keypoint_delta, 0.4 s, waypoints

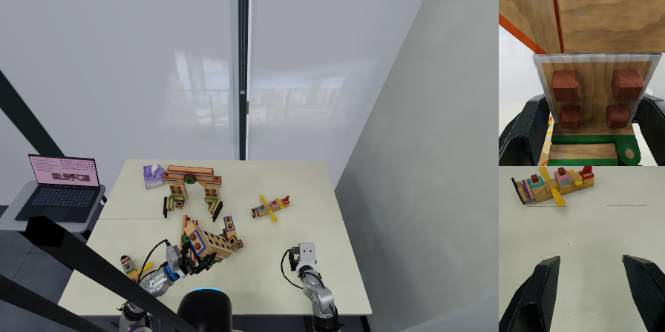R 200 850 370, -3 51 86, 100 1 3, 49. L -106 688 314, 80 -24 55, 55 -8 -83, 64. Camera 1000, 2 73 68, 100 -2 0

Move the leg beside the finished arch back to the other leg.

R500500500505500500496500500 L607566521498562501554559438
